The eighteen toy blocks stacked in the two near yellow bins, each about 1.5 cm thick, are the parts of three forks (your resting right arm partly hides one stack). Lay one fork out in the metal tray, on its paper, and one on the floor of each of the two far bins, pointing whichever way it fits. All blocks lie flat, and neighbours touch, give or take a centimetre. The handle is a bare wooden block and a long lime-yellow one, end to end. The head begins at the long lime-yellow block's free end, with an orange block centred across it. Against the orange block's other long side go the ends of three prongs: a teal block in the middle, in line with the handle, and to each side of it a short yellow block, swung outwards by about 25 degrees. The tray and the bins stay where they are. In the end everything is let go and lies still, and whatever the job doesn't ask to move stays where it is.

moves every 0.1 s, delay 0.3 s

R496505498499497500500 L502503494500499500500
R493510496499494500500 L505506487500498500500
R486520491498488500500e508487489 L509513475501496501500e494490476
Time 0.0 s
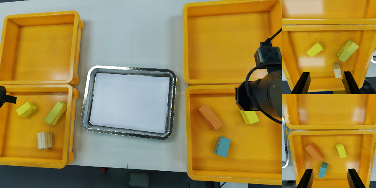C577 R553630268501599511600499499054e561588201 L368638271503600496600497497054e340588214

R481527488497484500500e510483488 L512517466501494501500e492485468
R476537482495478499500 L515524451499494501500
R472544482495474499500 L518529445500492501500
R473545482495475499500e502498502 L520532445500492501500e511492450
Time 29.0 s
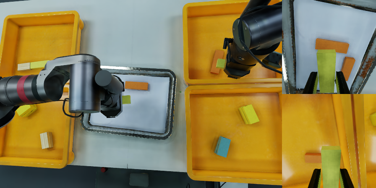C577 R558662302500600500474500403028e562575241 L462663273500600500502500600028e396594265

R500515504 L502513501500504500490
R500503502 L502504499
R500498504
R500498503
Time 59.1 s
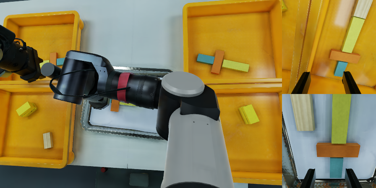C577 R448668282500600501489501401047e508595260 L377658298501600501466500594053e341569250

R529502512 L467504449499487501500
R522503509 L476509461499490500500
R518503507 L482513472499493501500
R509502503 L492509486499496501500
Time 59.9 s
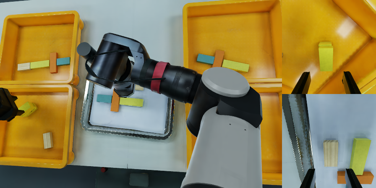C577 R466668289501600501489501401047e522593260 L358662269500600500442500581053e329554231

R499510499 L500509500
R500514499 L500513499
R500516499 L501514499
R500515499499499500500 L501513499
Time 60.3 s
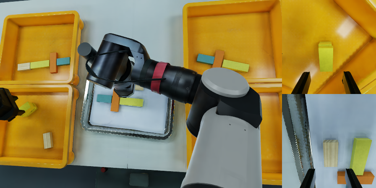C577 R466670289500600501489501401047e522593260 L358663269500600500441500581053e329556231

R499513499 L500512499
R500509499 L500508499500500500491
R501506499 L500505500500500500491
R501503499500500500460 L500503500500500500460
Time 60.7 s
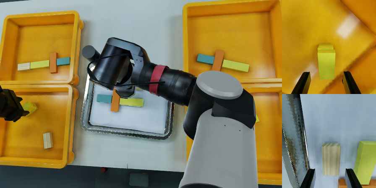C577 R465676289500600500490500401047e520595259 L358669269500600500441500581051e330560231

R500502499500500500460 L500501500500500500460
R500501499500500500467 L500500500500501500468
R500501499500500499472 L500500500500501500472
R500501499500500499472 L500500500500500500472
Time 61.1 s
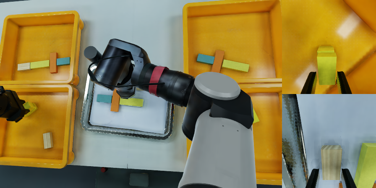C577 R465676289500600500490500401029e520595258 L358670269500600500441500581028e330562231

R500501499500500500472 L500500501500500500472
hold
R501495500 L500497500
R501490500 L500494499
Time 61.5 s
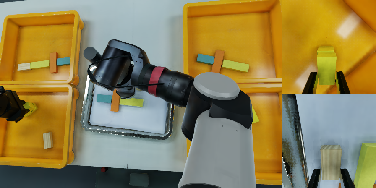C577 R465677289500600500490500401029e520595258 L358670269500600500442500581028e330561231

R503477501 L500488500500502500490
R506467503500501500490 L500484501500504500490
R522460507501502500490 L502478503500507500490
R537458507 L505474506500510500490
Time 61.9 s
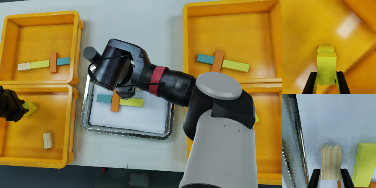C577 R466671288500600499489499401029e524593259 L359667269500600500443500582028e329558231

R554466509501503500490 L510473513501512500490
R562474508500503500490 L515474518501513500490
R569483509500503500490 L522478525501514500490
R568487510501503500490e545482475 L527483530501515500490
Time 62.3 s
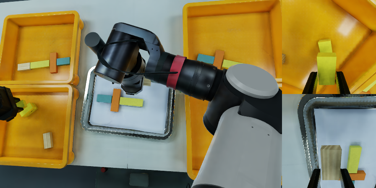C577 R483656291500600500486500401029e538586257 L362657272500600499456501590028e329554234

R570492508500504499490e539484472 L532489534501516499490
R569495507500504500490 L531494536500517500490
R570498509500504500490 L532497535500517500490
R572499509500504499490 L533498535501516499490
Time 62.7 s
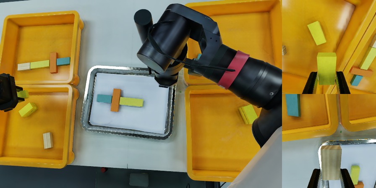C577 R507651293500600500484500401030e554578250 L371651281500600500475500597028e332558239

R571499509500504499490 L530501533501515500490e524527525
R571499508500504500490 L528503531500515500490e526525525
R570500508501504500490e510493486 L525509526500514499490
R571500508501504499490e505498490 L521515523500512500490
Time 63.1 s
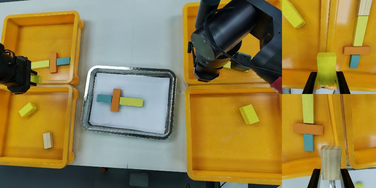C577 R536651296500600499480499402029e564571242 L383651295500600500499500600028e341569249

R561510507500504500490 L515524515500512500490
R553518507500504500490 L513529512500513500490
R534532505500503500490 L507530507500511501490
R522541504500503500490 L505527504500510500490
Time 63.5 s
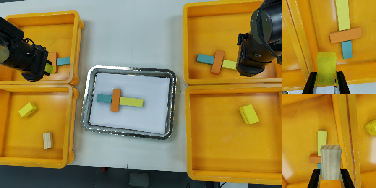C577 R564652299500600500476500403029e566569238 L392657304501600500519500598028e350577257

R509539502 L501522502500508500490
R504531502 L501518501500506500490
R500516502 L501510500500503500490
R499504501 L500504499
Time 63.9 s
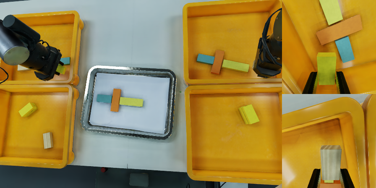C577 R575668300500600499473500404029e561576243 L394669306500600500534500594028e356582259

R500498502
R500498502
R501499502
hold
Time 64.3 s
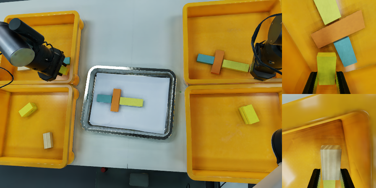C577 R575671300500600499473499404029e558579245 L395671306500600500536500593028e357583259

hold
hold
hold
R501503500500501500490 L502503498
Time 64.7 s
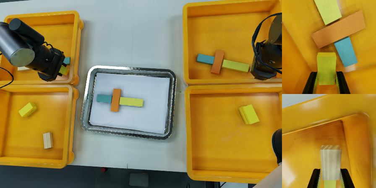C577 R575671300500600500473500404030e558579245 L395671306500600500536500593028e357583259

R503507499 L504507496
R503510499 L503511496
R501512500 L501512499
R499510500 L498510501
R498508500 L498507501
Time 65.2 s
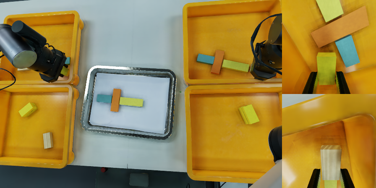C577 R576673300500600500472500404030e557580246 L396673305500600501536499593028e358584259

R499505500 L497504501
R498503500 L498503502
R499501500500500500514 L498502501500499500514
R500501500500500500507 L500500501500499500507
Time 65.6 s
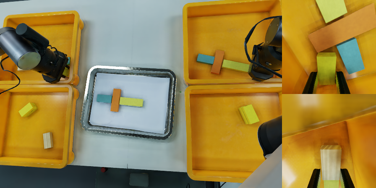C577 R576677300500600500472500404030e554581248 L395677306500600500536500593028e359586258

R500501499500500500505 L500500500500500500505
L500500500
hold
R501500498
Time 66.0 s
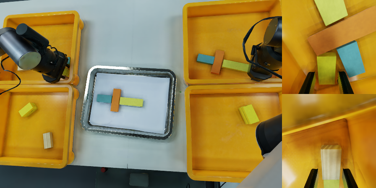C577 R575677301500600500472500404037e554582248 L394677306500600500535500594035e359586258

hold
hold
hold
R500496500 L500494500
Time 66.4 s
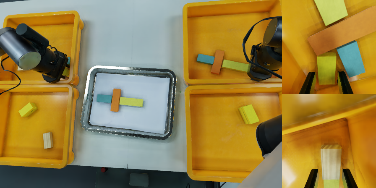C577 R575677300500600500472500404037e554581248 L394677306500600500535500594035e359586258

R500492500 L500489500
R501484500500503500500 L499477501500496500500
R500479499500505500500 L499469501500492500500
R500471498500510500500 L495459497500487500500
R499466495500515500500 L491454492500483500500
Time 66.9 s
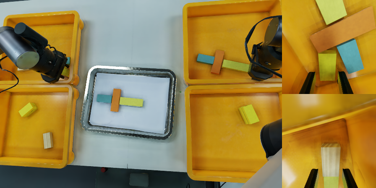C577 R575674300500600500470500405037e557579245 L394673305500600500533500594035e357583258

R499466490501516500500 L481461483501482500519
R497469484500516500500 L474470475500483500519
R496480474499516500518 L464485464499481501511
R494489468500516500518 L459494459500479501500e467481458
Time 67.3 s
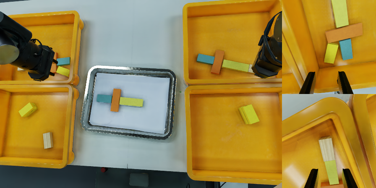C577 R575661298500600500451500413037e564573238 L391656303501600501511499599042e348576254

R492497458500519500511 L456500453499478500500e469476454
R491499454500521500500e514484462 L455501453499477500500
R491502452499521500500e511484464 L455505453499477501500
R491502453499521500500 L456509453499478501500
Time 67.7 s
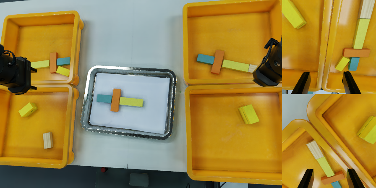C577 R571655284500600501427500432053e572564225 L373652285501600501476500597053e334564240

R493506460499518499500 L464519461499481501500
R495511467500515499500 L471526468499483501500
R496515480500512500500 L483527481499486500500
R498516488500510500500 L491526489499489500500
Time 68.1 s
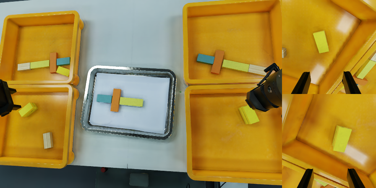C577 R568656268500600500411500454053e575559214 L359656271500600501451500587053e328554229

R499510496500506500500 L499515497500494500500
R500503499e499507496 L500505498
hold
hold
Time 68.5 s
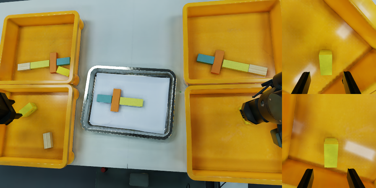C577 R566662262500600500405500467053e575559210 L354665265500600500438500578053e328556225

hold
hold
R500505501 L500504500
R500509501 L500509500
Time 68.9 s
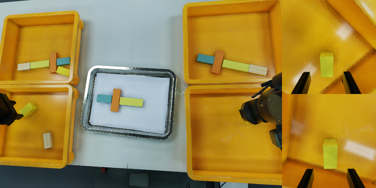C577 R567662262500600500405500468053e574562209 L354666266500600500438500578053e328558225

R498512501 L500513499
R498514502 L500514499
R498513502 L501513499
R498511503 L501511499
R499508503501500501491 L500508500500500500491
